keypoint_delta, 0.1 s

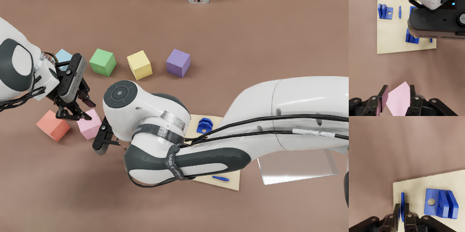R -134 854 305, -1 100 -5, 25 5 97, 8. L -284 754 418, 37 93 -6, -18 0 -98, 36. Camera 876, -5 88 47, 100 5 0

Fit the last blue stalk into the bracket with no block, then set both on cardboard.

R497498504503501517500499503 L500501490502500504500500496
